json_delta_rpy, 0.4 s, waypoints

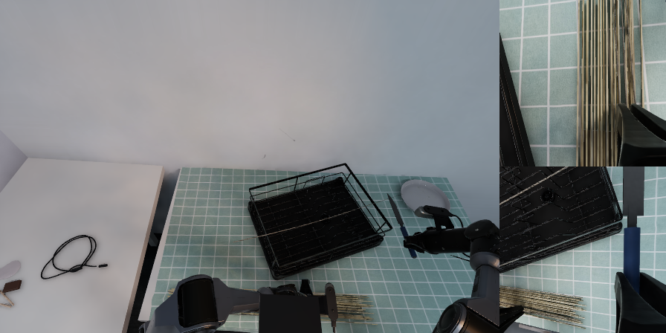R 288 -409 182, 31 24 -92, 4 -97 -24, 15. L 126 -139 27, 11 -47 -88, -99 0 -12, 3. Camera -50 53 925, 63 4 -77, 6 -100 0

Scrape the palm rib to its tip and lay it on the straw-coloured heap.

{"right": {"grip": 0.00}, "left": {"position": {"x": 1.7, "y": -5.6, "z": 4.9}, "rotation": {"roll": -2.7, "pitch": -0.7, "yaw": 0.1}, "grip": 0.22}}
